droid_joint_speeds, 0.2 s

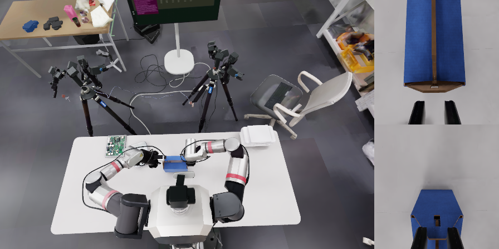R joints -97 -44 95 -103 100 -64 -92, 307 -58 201, -1 1 -100, -100 4 1, 20. L joints -45 64 -49 -100 -91 -53 -28, 317 169 174, -1 -50 -86, -100 3 0, 19. Camera 8 -41 1442, 42 -1 -91, -4 -100 -1

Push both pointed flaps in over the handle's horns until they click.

[0.15, 0.19, 0.08, 0.25, 0.14, 0.12, -0.02, 0.77, -0.01, 0.00, 0.01, 0.01, 0.01, -0.02, 0.01, 0.80]
